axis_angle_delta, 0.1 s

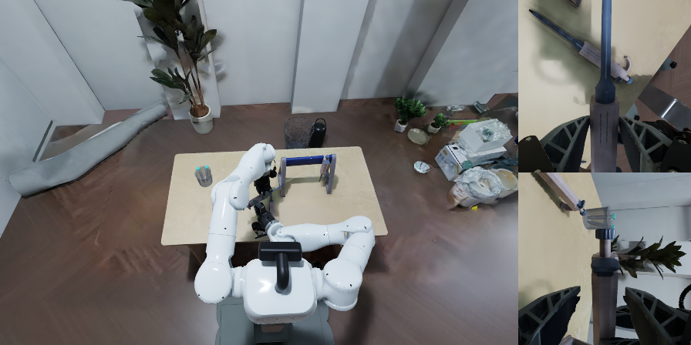R 423 89 171, 81 53 -26, 23 12 96, 46. L 470 58 172, -32 0 -95, -78 -58 26, 28. Camera -183 43 1381, 55 2 -83, 2 -100 -1

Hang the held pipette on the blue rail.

right position: 0.8 0.5 0.0; rotation: 0.07 -0.92 -0.39 0.3; gripper: 4.7
left position: 0.0 0.0 0.0; rotation: -0.41 -0.24 -0.88 0.1; gripper: 0.0
